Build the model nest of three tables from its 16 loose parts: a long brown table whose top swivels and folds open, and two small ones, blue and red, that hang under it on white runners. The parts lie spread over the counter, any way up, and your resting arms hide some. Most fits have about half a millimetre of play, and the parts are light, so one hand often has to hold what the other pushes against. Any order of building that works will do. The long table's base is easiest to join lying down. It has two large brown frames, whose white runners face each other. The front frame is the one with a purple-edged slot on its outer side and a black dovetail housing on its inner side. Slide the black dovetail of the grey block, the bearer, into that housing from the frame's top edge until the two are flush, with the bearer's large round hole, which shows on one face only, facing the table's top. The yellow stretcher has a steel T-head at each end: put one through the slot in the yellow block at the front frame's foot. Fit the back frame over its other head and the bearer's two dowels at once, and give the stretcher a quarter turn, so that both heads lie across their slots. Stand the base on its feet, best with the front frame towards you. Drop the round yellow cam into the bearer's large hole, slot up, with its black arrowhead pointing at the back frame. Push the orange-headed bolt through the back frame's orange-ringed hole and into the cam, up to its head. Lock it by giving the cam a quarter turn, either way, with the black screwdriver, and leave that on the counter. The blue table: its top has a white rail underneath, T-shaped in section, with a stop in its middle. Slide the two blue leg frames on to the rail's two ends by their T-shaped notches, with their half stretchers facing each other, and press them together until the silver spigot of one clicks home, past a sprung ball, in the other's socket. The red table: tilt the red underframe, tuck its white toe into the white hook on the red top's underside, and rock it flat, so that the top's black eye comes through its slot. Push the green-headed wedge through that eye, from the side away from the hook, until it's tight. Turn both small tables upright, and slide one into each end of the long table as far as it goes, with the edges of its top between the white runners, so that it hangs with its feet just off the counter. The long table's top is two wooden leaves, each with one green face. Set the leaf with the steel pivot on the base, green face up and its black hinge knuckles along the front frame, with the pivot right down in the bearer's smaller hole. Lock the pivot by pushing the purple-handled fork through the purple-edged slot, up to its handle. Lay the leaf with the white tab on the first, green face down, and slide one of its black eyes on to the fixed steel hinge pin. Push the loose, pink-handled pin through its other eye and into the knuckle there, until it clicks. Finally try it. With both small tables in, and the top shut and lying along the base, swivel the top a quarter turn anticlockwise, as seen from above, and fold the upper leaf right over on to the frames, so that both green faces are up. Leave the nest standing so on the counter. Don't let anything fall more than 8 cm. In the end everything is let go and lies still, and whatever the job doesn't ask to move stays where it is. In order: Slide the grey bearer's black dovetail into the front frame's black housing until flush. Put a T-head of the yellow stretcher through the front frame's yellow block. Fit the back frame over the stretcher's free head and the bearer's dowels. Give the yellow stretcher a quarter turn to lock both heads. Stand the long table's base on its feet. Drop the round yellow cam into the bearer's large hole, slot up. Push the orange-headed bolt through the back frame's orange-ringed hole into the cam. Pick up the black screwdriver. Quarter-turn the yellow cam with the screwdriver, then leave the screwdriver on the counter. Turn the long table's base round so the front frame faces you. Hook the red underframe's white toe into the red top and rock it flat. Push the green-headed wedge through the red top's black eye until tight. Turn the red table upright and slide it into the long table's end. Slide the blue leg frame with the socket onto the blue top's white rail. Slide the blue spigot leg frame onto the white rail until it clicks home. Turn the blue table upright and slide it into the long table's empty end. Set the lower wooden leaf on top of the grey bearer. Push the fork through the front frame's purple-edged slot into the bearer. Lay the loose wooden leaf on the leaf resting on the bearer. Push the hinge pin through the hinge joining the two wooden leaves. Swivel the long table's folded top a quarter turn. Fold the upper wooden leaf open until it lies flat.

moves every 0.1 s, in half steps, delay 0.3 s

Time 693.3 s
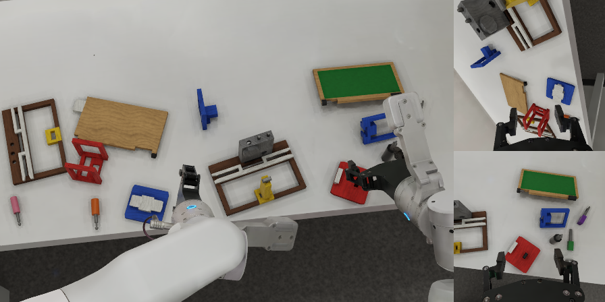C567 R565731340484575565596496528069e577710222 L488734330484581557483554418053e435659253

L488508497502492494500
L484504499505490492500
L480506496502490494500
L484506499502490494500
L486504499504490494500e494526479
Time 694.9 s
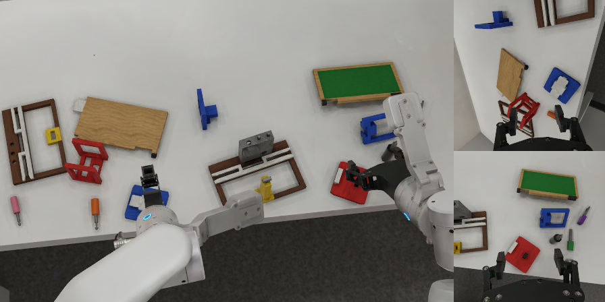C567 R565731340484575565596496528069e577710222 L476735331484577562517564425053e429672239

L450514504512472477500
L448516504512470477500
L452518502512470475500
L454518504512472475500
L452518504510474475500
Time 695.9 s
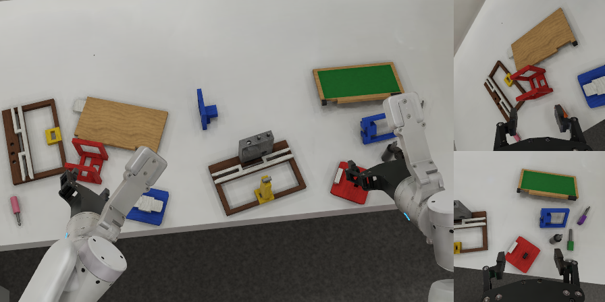C567 R565731340484575565596496528069e577710222 L450739336482568571574557465053e433694216

L449520512512474473500
L451524512512474473500
L449520514514474473500
L449524516512476471500
L448526518512476471500
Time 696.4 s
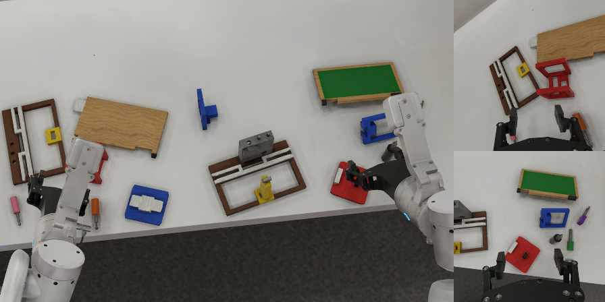C567 R565731340484575565596496528069e577710222 L437743339481564575591539490053e441701212

L448526526512476473500
L452526528512478475500
L468516519509486483500
L482514519505492488500
L486516523503494492500
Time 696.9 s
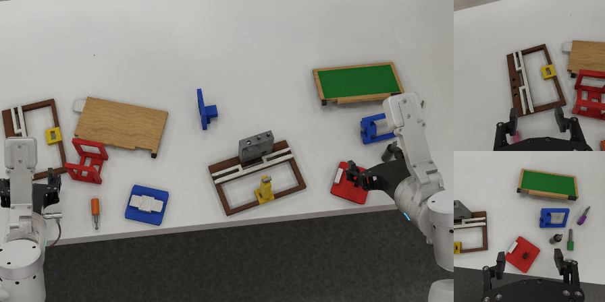C567 R565731340484575565596496528069e577710222 L424749344479559578598515514053e447703215

L486514525503494492500
L490512519503496492500
L493510515502498494500
L495508514502498496500
L495506514502498496500
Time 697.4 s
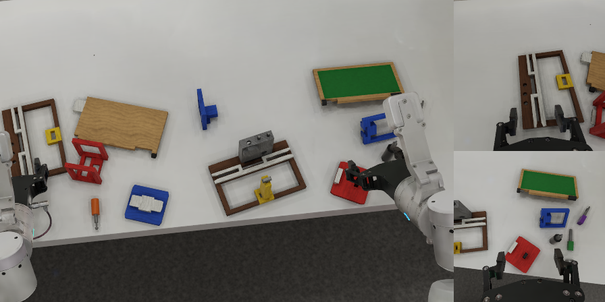C567 R565731340484575565596496528069e577710222 L418753349479558579597505522053e449702221

L497506512502498496500
L495506512502496496500
L499506510
L502502506
L502500504
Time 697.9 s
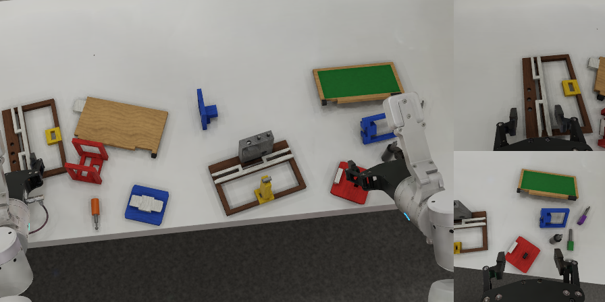C567 R565731340484575565596496528069e577710222 L415755352479557579597502525053e449701225

L504500502
L504500502
L504500502
L504500502
L504500502
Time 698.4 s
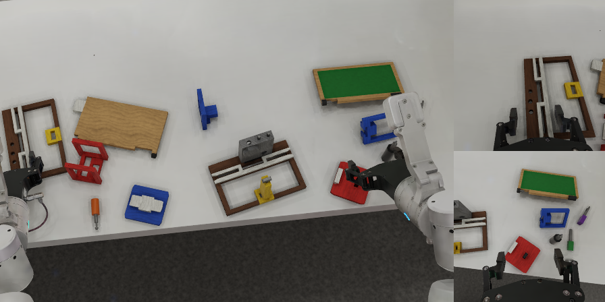C567 R565731340484575565596496528069e577710222 L415756353478557579597501526053e450700226

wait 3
L499508510
L496516520
L496514520
L497510516
L499510512
L499510512
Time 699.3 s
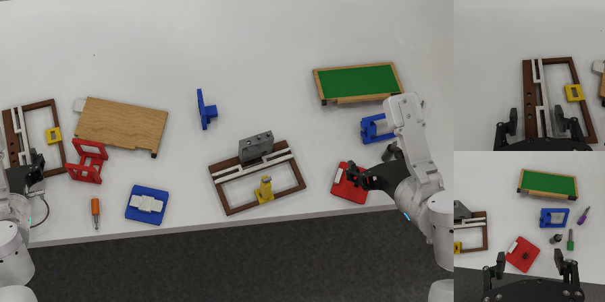C567 R565731340484575565596496528069e577710222 L415758355479557579597500526053e450699230

L499508512500502500500
L499506512
L497506510
L499506508
L500504504500500500460
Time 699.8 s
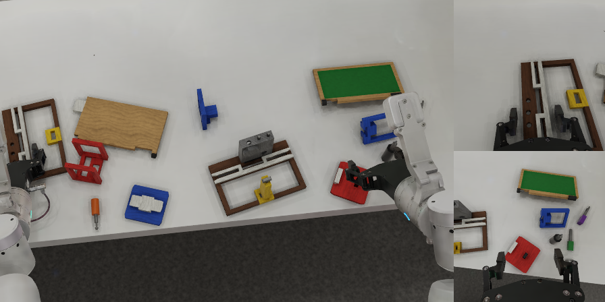C567 R565731340484575565596496528069e577710222 L414760358479557580597500525053e451696235

L500500502500500500460
L500500500498500500460
L500500500498500500464
L500500500500500500464
L498500500500500500464
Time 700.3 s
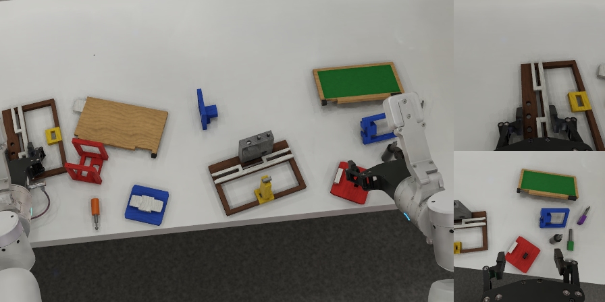C567 R565731340484575565596496528069e577710222 L414761360479557580597500525037e451694238

hold
hold
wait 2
R488498495504490502460 L497472492
R475496490506480504460 L495442486502500498490
R475500488506476504468 L489428483
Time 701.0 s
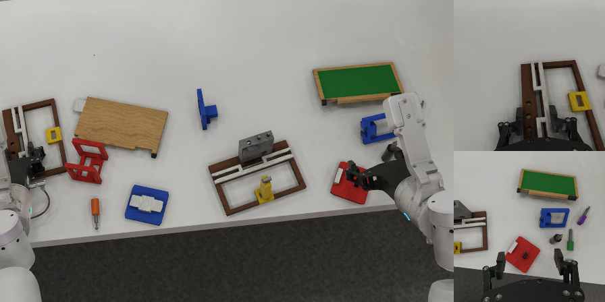C567 R565731340484575565596496528069e578710222 L414761360479557579597500525037e451694237

R475500488506476504487 L496430480506500495490
R477500488508478503500 L504430476511502489490
R475500488508478505500 L506432474511502487490
R469500485507474507500e545502490 L516438473513502483490
R469500485510472505500e551500492 L526440472518504477490
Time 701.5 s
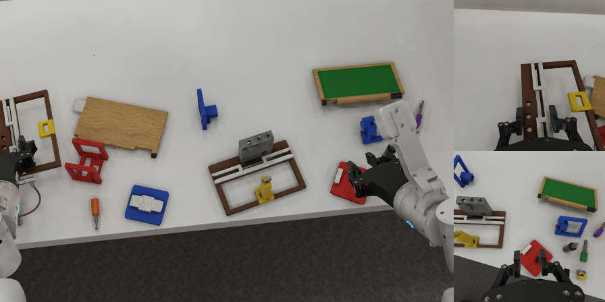C567 R558730338469570565590498544026e584711220 L415746357483556581597496524037e448698228

R483506489508480501500 L520462476513504483490
R475506486508476505500 L526468478514504481490
R463500483511468507500 L542462477516506473490
R463502481513468507500 L548468476519508469490
R461502481513468507500 L550474478519508469490
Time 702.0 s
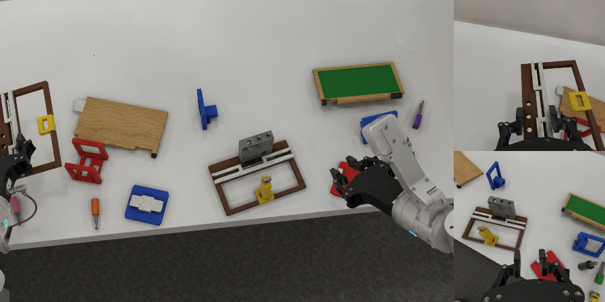C567 R550729336452562562578498563025e592711218 L420732351494547588596477518037e448703217

R461504481513468509500e532494505 L550480478517508469490
R461502483513468509500e531494509 L554482480517508469490
R465502483515470507500 L554486480515510469490
R461498485517470509500 L556490480515512467490
R459500483517470511500 L556492482513512467490
